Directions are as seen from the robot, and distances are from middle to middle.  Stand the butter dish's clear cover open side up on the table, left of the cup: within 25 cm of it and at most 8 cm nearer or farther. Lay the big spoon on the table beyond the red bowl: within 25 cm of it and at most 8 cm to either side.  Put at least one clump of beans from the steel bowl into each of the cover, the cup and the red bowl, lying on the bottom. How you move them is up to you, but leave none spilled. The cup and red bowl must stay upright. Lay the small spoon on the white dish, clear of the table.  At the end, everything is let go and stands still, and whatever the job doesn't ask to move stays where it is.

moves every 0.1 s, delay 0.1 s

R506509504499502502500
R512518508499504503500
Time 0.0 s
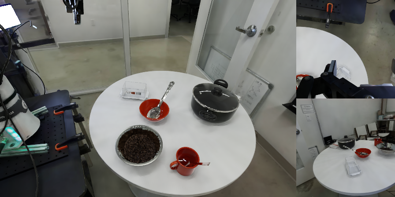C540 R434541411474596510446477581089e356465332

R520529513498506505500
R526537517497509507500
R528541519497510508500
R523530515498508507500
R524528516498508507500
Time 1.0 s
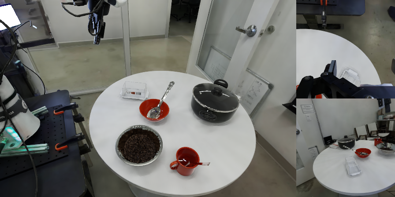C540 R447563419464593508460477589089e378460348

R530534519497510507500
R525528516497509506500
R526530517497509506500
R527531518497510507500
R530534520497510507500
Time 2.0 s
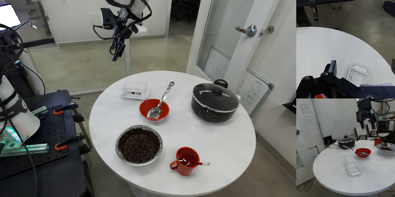C540 R462585429453588507478480595089e406466366

R526532517497509507500
R527534517496509507500
R529536519496510507500
R524530516496508507500
R524532516496508508500
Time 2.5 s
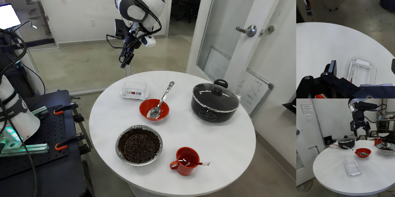C540 R471597435449586508487483598089e420474374

R525533516495509508500
R527535518495509509500
R522528514496508508500
R522530515495508509500
R523532515495508509500
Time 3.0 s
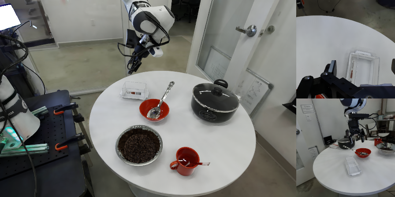C540 R479609440445583509496487599089e431486381

R526535517494509510500
R522529514495507509500
R522531514495507509500
R522530514495507508500
R521528514495507508500
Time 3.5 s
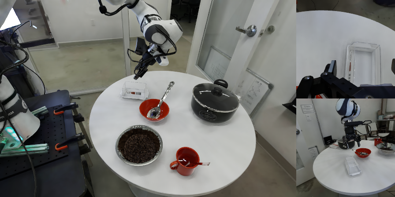C540 R487620445440579508504492600089e441501386

R519526513496506507500
R516522510496506507500
R513518508497505506500
R511514507497505506500
R508511506498504505500
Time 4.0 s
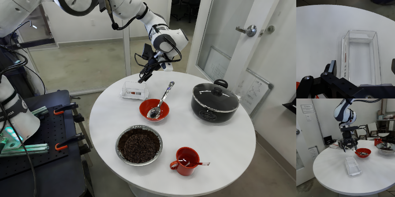C540 R492628448436576509509496600089e447515389

R507509505498504505500
R506509504498503505500
R505508503498503505500
R505509503498504504500
R503507502498503504500
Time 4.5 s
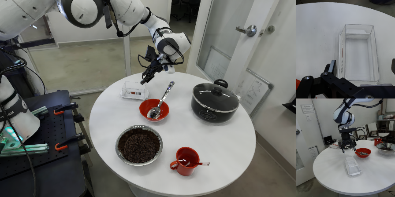C540 R495631450435575509511498599089e449522390

R501505501498503504500
R499502500498502504500
R498501500499502503500
R498500499499502503500
R497500499499502503500
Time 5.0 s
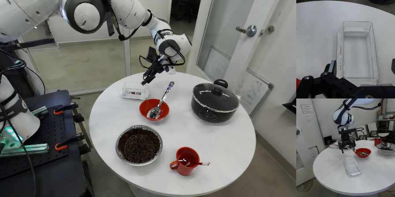C540 R496633451434575509512499599089e450526390

R498500499499502503500
R499501499
hold
hold
hold
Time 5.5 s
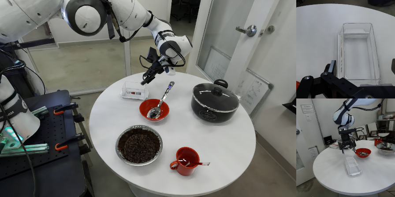C540 R496633451432573509514500599089e450528390

hold
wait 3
R494511501
R489520501
R486526502
R488524502
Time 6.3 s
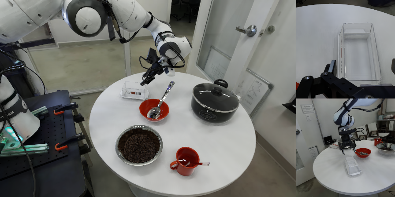C540 R495635451431572509514501599089e450529390

R491523502
R493520502
R495518502
R495516502
R496515502
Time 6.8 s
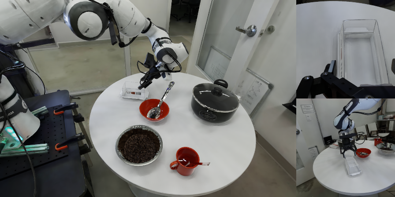C540 R492642451431572508514502599089e450532391

R496515502
R496514502502500498500
R496515502502500498500
R496512502502500497500
R497510501502500497500
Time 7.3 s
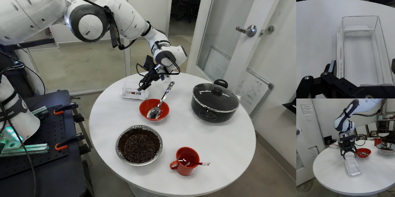C540 R491645451431572509515502599089e450533392

R497506501502499498500
R498504501
R498503501502499498500
R498504501502499498500
R498503501
R498501499
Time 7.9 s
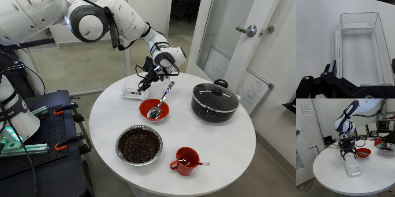C540 R491647452432573510515501599089e450534392

R498498499
R499496499
R500495499
R500496499
hold
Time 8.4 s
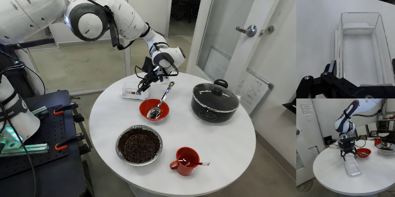C540 R490647452432573510514500599089e450532392

hold
hold
R501502500
hold
R501501500500500500460
